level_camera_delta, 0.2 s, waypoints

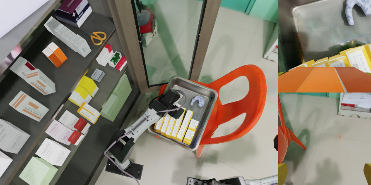R 548 952 169, 17 54 82, 98 3 -22, 94. L 65 1120 397, 31 87 39, 76 2 -66, 93. Camera 1251, -10 91 39, 99 11 0

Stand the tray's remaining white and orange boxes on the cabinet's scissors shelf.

R500500500 L499482495519501482501
